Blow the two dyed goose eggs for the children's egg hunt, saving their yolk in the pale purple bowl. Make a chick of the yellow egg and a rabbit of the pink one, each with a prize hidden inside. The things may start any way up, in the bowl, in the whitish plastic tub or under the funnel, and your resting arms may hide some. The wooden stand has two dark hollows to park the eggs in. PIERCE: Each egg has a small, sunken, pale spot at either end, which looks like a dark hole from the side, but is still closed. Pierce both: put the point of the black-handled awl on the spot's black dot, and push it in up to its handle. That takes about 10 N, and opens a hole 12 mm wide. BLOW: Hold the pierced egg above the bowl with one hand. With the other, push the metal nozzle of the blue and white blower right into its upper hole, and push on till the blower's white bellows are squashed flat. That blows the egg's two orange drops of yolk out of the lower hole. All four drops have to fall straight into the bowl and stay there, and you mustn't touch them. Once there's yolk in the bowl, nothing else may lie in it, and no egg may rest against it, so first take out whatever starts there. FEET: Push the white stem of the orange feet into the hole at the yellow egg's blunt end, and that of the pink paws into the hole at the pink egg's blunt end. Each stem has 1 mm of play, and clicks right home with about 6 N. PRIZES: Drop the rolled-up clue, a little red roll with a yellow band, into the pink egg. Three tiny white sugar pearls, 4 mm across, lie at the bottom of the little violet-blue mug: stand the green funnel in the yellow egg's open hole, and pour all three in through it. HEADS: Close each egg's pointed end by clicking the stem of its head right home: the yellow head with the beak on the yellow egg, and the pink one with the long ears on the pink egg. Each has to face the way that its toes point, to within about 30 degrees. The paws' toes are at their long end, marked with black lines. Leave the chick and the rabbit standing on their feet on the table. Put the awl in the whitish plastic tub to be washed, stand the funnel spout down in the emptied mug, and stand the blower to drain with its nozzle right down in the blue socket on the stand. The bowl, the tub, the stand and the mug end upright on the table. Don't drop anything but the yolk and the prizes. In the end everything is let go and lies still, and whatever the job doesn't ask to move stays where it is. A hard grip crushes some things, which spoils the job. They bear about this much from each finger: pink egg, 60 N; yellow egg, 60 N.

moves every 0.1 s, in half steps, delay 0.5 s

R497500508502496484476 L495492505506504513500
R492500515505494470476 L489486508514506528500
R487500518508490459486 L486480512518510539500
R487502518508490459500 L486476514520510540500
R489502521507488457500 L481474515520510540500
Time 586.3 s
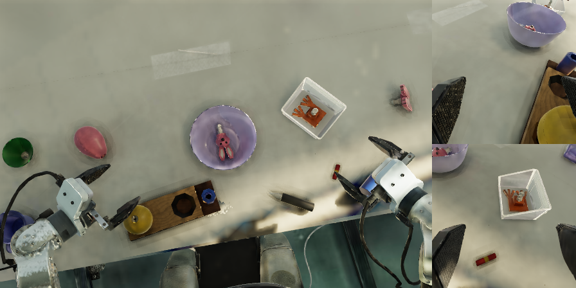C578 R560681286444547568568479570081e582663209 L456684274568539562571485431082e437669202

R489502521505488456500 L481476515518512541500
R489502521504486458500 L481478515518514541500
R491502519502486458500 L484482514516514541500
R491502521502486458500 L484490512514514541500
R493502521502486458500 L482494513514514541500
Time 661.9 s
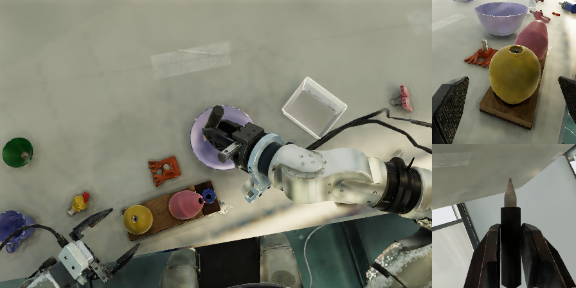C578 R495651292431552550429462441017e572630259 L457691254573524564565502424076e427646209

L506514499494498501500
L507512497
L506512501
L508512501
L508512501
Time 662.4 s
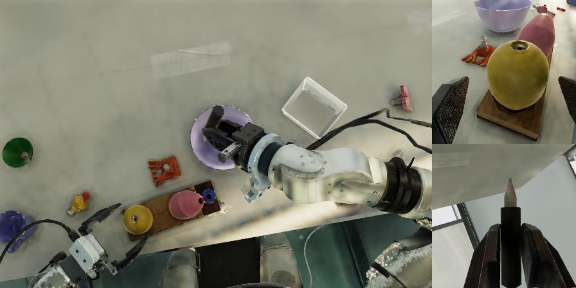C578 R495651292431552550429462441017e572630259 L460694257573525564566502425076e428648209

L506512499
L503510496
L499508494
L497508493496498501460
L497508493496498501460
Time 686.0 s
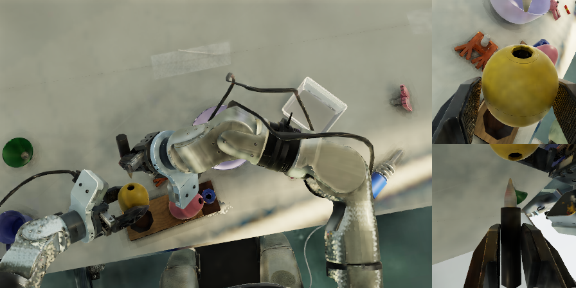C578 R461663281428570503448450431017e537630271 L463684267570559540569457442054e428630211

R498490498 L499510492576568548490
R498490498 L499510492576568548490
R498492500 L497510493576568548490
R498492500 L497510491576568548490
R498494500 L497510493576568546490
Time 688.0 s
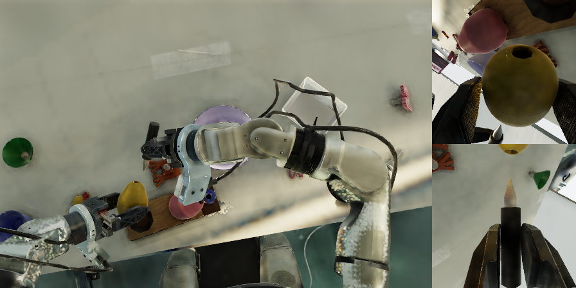C578 R469671287426567509434430475017e547639271 L462686265569562539428548551054e428630211

R494510487e498520498 L505500497
R497508491 L505500497
R499500496 L505500497
L503502496
L502502498
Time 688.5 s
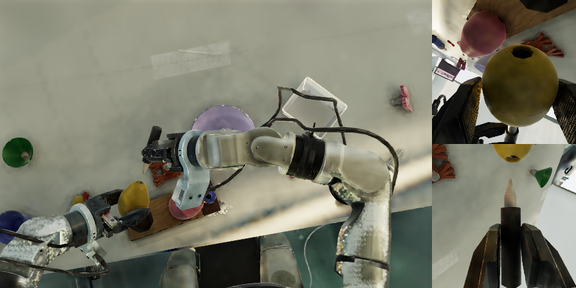C578 R468672285425566510434428480017e548642270 L463685265569561539430544556054e428630211

L503502496
L505502497
L505500497
L505500497
L503500496
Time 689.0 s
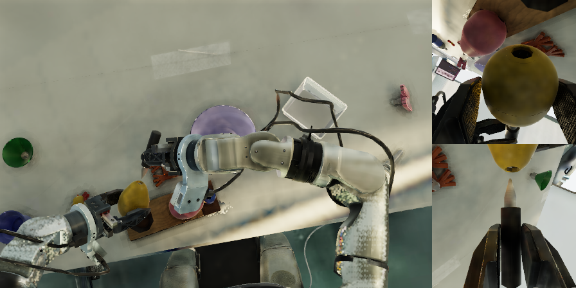C578 R468673284425566509434427481017e548644270 L463685265569561539430544556054e428630211

hold
hold
L505502497
L505502497
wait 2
R496504497496498499490
R495506493490494500490
R495506495490496500490
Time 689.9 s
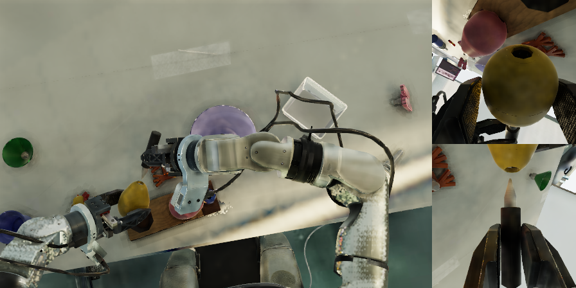C578 R468673284425566509434427481017e548644270 L463685265570560539430544557054e428630211

R498502498494498501490
hold
hold
hold
hold
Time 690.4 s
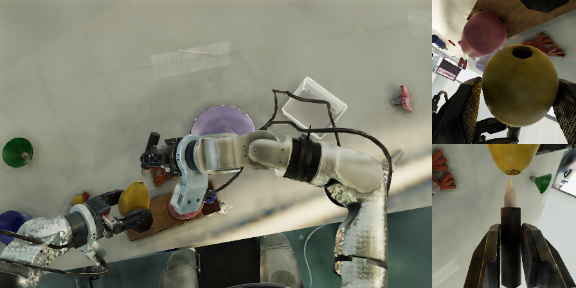C578 R468674283425566506434427481017e548644270 L463685265570560539430544557054e428630211

R498500498
R499500496
R497502493
R498504490
R496508489
R496510487
R494512485
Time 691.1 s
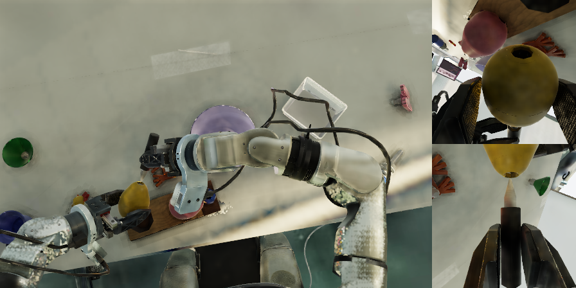C578 R467674283425566505435426482017e547644270 L463685265570560539431544557054e428630211

R493514481
R490516474
R488516470
R489516468498494500490 L503490509504500499490
R489516464496490499490 L504484513509500497490
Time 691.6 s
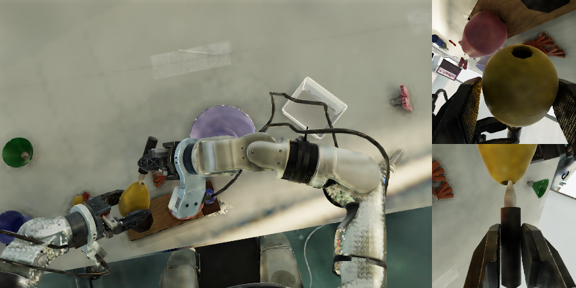C578 R467675281424565505435426483017e547645270 L463686265570560539431544557054e428630211

R491512466496490499490 L506484515509500497490
R490512460496486499490 L507478519511500496490
R491514456496484497490 L509474522513502494490
R489516452494482497490 L511472524515502494490
R488516448494482497490 L512468528517502495490
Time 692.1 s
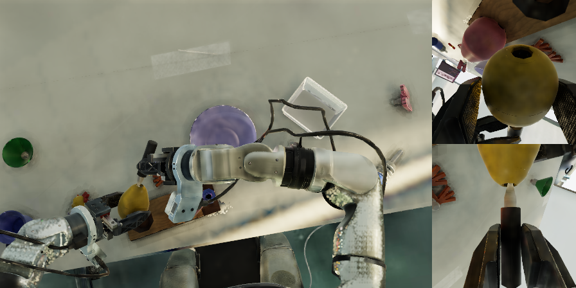C578 R466677280425566508434426485017e547647270 L463687264569562538430544556054e428630211

R489514452494484499490 L514468526517502495490
R494514459494486499490 L513472522515502494490
R494514459494484499490 L513472522513502492490
R494514459494484497490 L513472522513502492490
R494514459494484497490 L513472522513502494490
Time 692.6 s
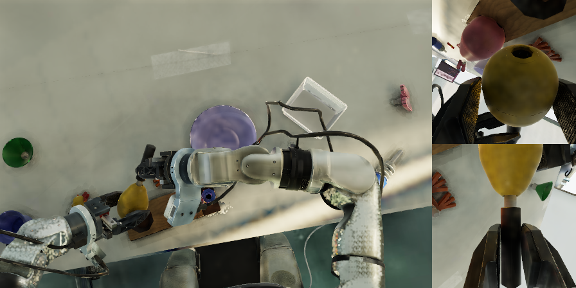C578 R465678277425566505434426483017e546647270 L463686265569561539430543557054e428630211

R494512459494484499490 L511470522515502494490
R492512458494486499490 L511470522515502494490
R494512459494486499490 L513470522515502494490
R494512459494486499490 L513470522515502494490
R494512459496484499490 L513470522515502494490
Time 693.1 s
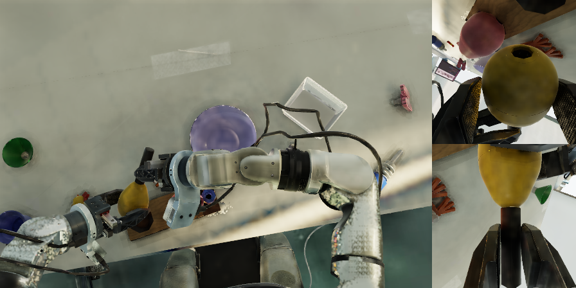C578 R465678277425566505434426484017e546647270 L463686265569561539430544556054e428630211

R496508471498488500490 L510478516511502496490
R499504482500492500490 L507486507507502497490
R501500492502496500490 L504492503503500496490
R503496505502500500490 L503498496500500498490
R509488520
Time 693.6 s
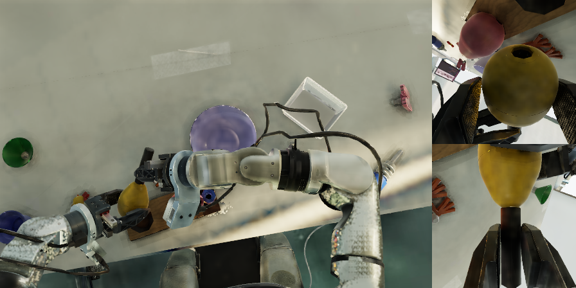C578 R465678277425566505434426484017e546647270 L463686265569561539430543556054e428630211

R514478530
R518472543
R521468550 L496502497
R519468545 L496502497
R518468543
R528472541494508497490 L489502508487496508490
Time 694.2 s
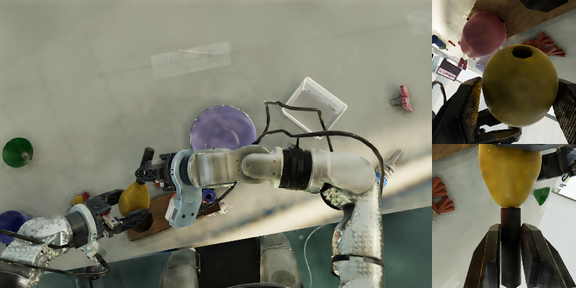C578 R466676278425566503435426482017e547646270 L463685265570559539431543558054e428630211

R541478539491516495490 L477504517476494514490
R552486530483524493490 L479504515454470499490
R557490525479528493490 L479508503436446482490
R560492517477534490490 L491504493426428466490
R561496513475536490490 L499500494427426461490
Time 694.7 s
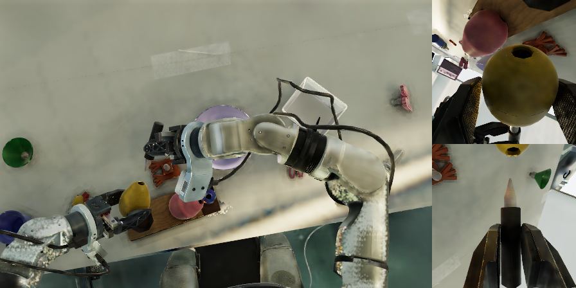C578 R471671289425566505434427483017e549641270 L464685265570561538431544557054e428631212

R563498514475536490490 L503498494425426458490
R562500516475536490490e534504487 L507496497428426457490
R562500516475538492490e532504487 L507492497428426457490
R562498516477540492490 L506492499430424457490
R566496518479540493490 L502492502430424457490
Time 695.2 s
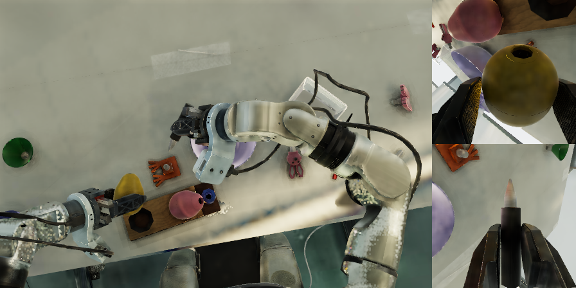C578 R484669295433573512428432510017e556639269 L460686268564569535425566506054e428635215

R564500516479540491490 L502494502430422457490
R564502516479540493490 L506496499428424455490
R566500518481540493490 L504496499428424457490
R566500518483542493490 L506496499428424457490
R566502518483542491490 L504498499428424457490
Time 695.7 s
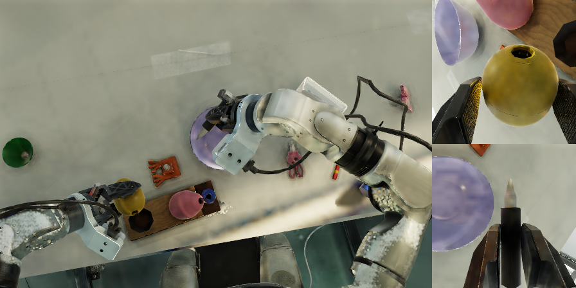C578 R499669300443580518431442543017e564638265 L460686268563570535463566434054e428636216

R568502518483542493490 L504498499427426459490
R568502518483544493490 L504498499429426459490
R570506521485544494490 L505496497429426459490
R570514521487544494490 L504496499429426459490
R572530521489544492490 L504494499429428459490
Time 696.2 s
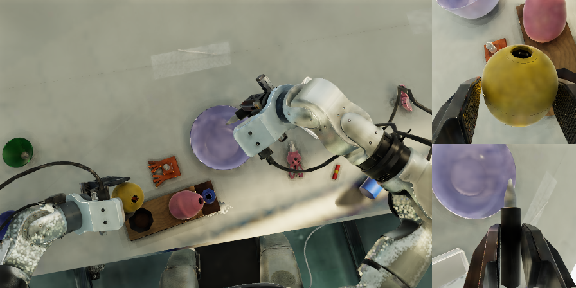C578 R514669304455586522446453570017e569635262 L460686268563569535528522406054e428632213

R570548519487546492490 L506496499431428459490
R551538514491532495490 L506496499454452471490
R550540516493530495490 L495502509467474491490
R554548516495534495490 L483508522474488508490
R551544514495530495490 L480508523480492511490
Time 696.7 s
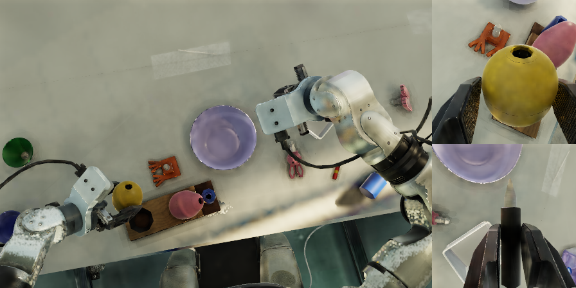C578 R528671308466591525469464588017e572634260 L460686267563569534572463441054e428631213

R551544514495530493490 L475510520478492513490
R554550516495534493490 L472512522476494514490
R549546513495530495490e498528502 L476510523479496515490
R531526507497518495490e500520500 L466516521475492518490e512524552
R517504509501508496490 L464520521469492520490e520522566
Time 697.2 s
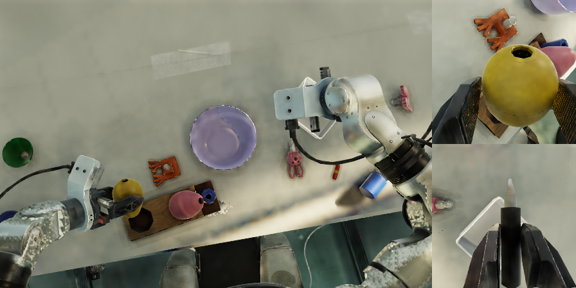C578 R539681311476593527491470595017e573637259 L459688269560575528580447472054e428634218

R509494507 L461518530466490521490
R507496505 L453516531466490523490
R506496503 L452524521464490523490
R505496505 L451526515468490523490
R505496505 L460518508481492519490
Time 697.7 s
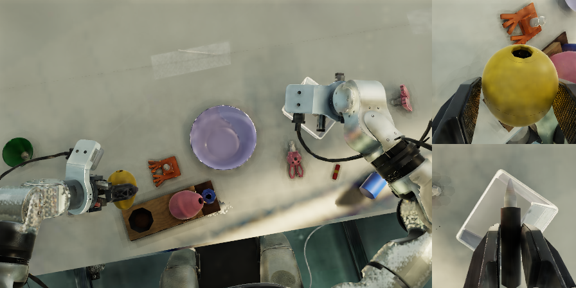C578 R545689312482595526506474596017e573641259 L455692273551585512586451485054e431638230

R505496505 L467516505488494514490
R503496505 L477514507493496509490
R503496505 L485510508497500508490
R504496503 L483508507501500508490
R506496503 L489508506
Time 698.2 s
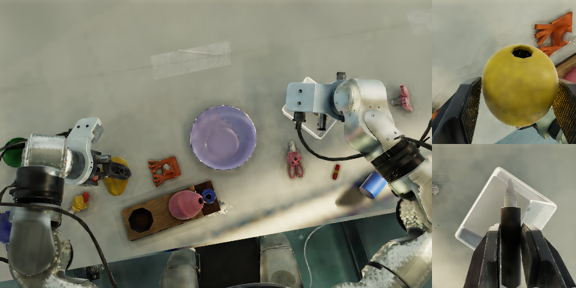C578 R546689312482595526507475597017e572641259 L449696279540592494592460499054e440640246

R505496505 L491510505
R505496505 L493512503
R505496505 L495512505
R506496503 L495512505
R506496503 L495506505
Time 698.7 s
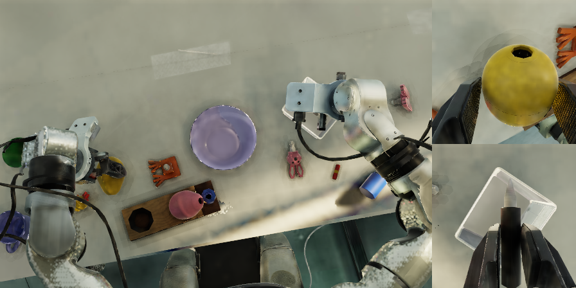C578 R546689312482595526507475596017e572641259 L447699279538592492593462502054e444642249

R504498503 L495502505
R504498503 L495502503
R504498503 L495502503
R504498503 L495502503
R504498503 L496502501
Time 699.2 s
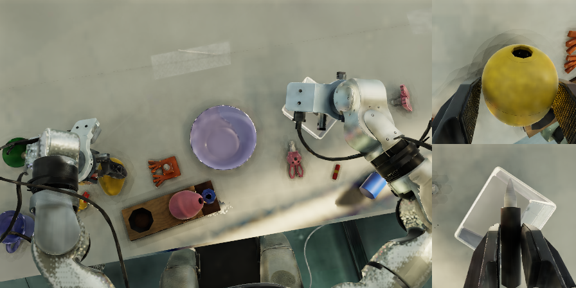C578 R546689313482595526507474596017e572641259 L447702279538592492593462503054e445643250

R504498503 L496502501
R504498503 L496502501
L496502501
L494502501
L494502501
L496502501
L494502501
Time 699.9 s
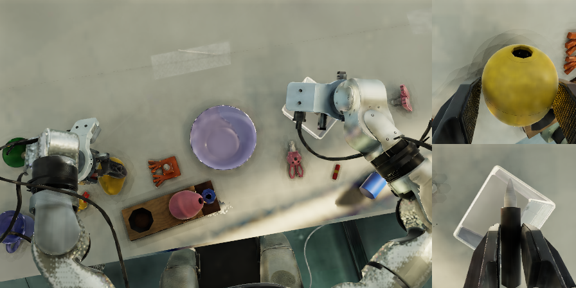C578 R546689313483595527507474596017e572641259 L447702279537592492593463502054e445643250

L496502501
L496502501
L496502501e509496507
L494502501
L494502501
L494502501
L494502501
L494502501
R502516500500496500490 L494502501499502504525
R504534503500494502490 L494502501499502504525
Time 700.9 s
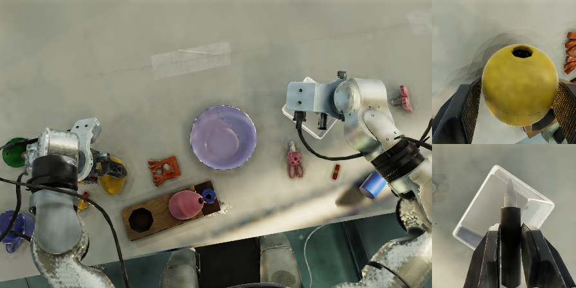C578 R546688313483595527506474596017e572641259 L447702279537592492593463502054e445643250

R504544501500494502490 L494502501499502504521
R500542500500494502490 L496500501
R500536500 L487478504
R498536498 L479456505
R499536496 L471442504501502506500
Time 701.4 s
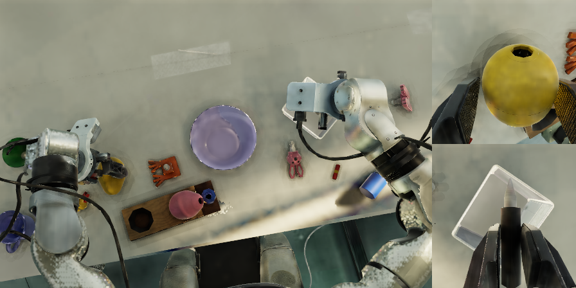C578 R547690313482595527505473596017e572641259 L447702279537593492593463502074e445642250

R499536496 L467440501501500508500
R501526496 L472448500505500507500
R501518496 L478454499509500507500
R501512494 L487468494519500507500
R499512494 L501478494530500505500
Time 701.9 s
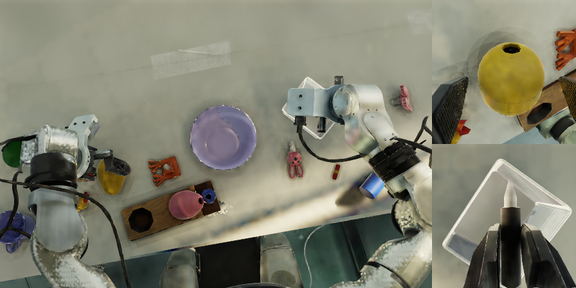C578 R547697314481594528503473596017e572645259 L446696281538592493592462501077e445640250

R499510494496500499514 L517486493538500500500
R499510494496500499514 L528486500545504499500
R499510494496498499511 L534482505549504497500e463492409
R499508494 L533478511553504498500e475482411
R502484488 L530484513547536507500
